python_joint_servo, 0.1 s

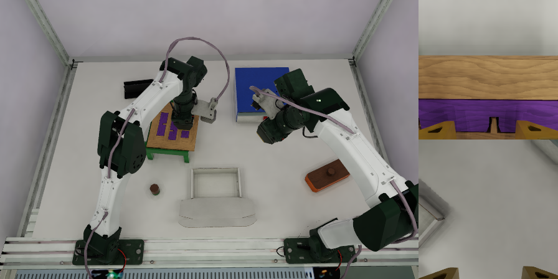R joints 24 81 82 -67 -8 -16, 282 -153 217, 32 29 -90, 67 -74 0, 32. L joints -30 130 123 -81 -1 66, 389 85 99, 2 0 -100, -99 10 -2, 31. Camera -168 6 954, 50 0 -87, -1 -100 -1
right.servo_j([0.423, 1.410, 1.423, -1.162, -0.133, -0.271])
right.gripper.move(0.032)
left.servo_j([-0.523, 2.276, 2.140, -1.417, -0.012, 1.150])
left.gripper.move(0.031)

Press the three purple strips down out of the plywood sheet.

right.gripper.move(0.030)
left.servo_j([-0.522, 2.276, 2.144, -1.432, -0.004, 1.150])
